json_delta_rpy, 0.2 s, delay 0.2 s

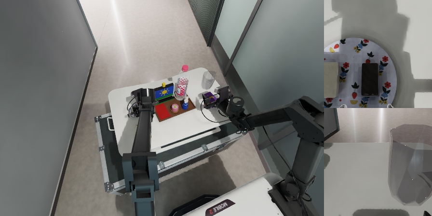R 530 -239 85, 98 2 -19, 3 -100 0, 87. L 597 153 55, 64 8 -77, 13 -99 0, 30. Camera 142 209 709, 52 -20 -83, -37 -93 0

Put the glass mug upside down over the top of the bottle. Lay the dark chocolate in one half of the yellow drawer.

{"right": {"position": {"x": 8.3, "y": -13.4, "z": 1.6}, "rotation": {"roll": 0.2, "pitch": -1.2, "yaw": -0.2}, "grip": 1.00}}
